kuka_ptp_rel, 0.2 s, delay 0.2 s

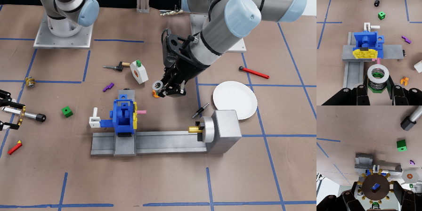R joints 57 -68 96 -79 -47 34, 562 -360 170, -2 82 -57, -99 -8 -8, 68. L joints -95 -95 -108 -63 61 83, 494 66 230, 3 -49 -87, -100 -2 -2, 34. Camera 869 17 792, -49 6 -87, 2 100 5

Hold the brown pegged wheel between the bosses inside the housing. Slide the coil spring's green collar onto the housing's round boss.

R: GRIP(28.3)
L: PTP_REL {A1 -1.91, A2 -0.49, A3 1.34, A4 0.36, A5 1.76, A6 -2.31}
L: GRIP(0.0)
